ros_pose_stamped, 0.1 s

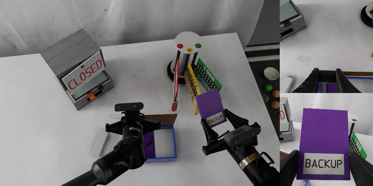R 236 -220 309, 92 29 -25, 30 -95 0, 68. L 312 10 207, 71 -6 -71, -8 -100 0, 22. Camera 3 7 944, 47 -3 -88, -11 -99 -2
right_pose: {position: {x: 0.2360, y: -0.2197, z: 0.3085}, orientation: {x: -0.782, y: -0.119, z: -0.605, w: 0.094}}
right_gripper: {position: 0.0677}
left_pose: {position: {x: 0.3120, y: 0.0102, z: 0.2072}, orientation: {x: 0.923, y: -0.035, z: 0.383, w: 0.017}}
left_gripper: {position: 0.0219}

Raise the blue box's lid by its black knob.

right_pose: {position: {x: 0.2360, y: -0.2197, z: 0.3084}, orientation: {x: -0.782, y: -0.118, z: -0.604, w: 0.093}}
right_gripper: {position: 0.0272}
left_pose: {position: {x: 0.3442, y: 0.0081, z: 0.2076}, orientation: {x: 0.909, y: -0.034, z: 0.415, w: 0.019}}
left_gripper: {position: 0.0179}
